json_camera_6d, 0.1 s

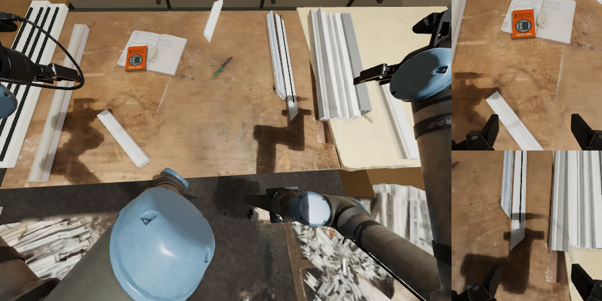R 467 -226 485, -6 -14 99, 100 -2 6, 87. L -495 -220 460, -5 -22 97, 100 -4 4, 88. Camera 737, 3 -28 -96
{"right": {"position": [0.467, -0.226, 0.485], "rotation": [-0.011, -0.990, -0.139, 0.998, -0.019, 0.055], "gripper": 0.087}, "left": {"position": [-0.495, -0.220, 0.460], "rotation": [-0.030, -0.974, -0.223, 0.998, -0.041, 0.044], "gripper": 0.088}}

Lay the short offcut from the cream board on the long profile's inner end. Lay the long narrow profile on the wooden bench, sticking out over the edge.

{"right": {"position": [0.543, -0.234, 0.514], "rotation": [-0.008, -0.994, -0.106, 0.999, -0.013, 0.044], "gripper": 0.087}, "left": {"position": [-0.561, -0.247, 0.493], "rotation": [-0.030, -0.974, -0.225, 0.998, -0.041, 0.045], "gripper": 0.088}}
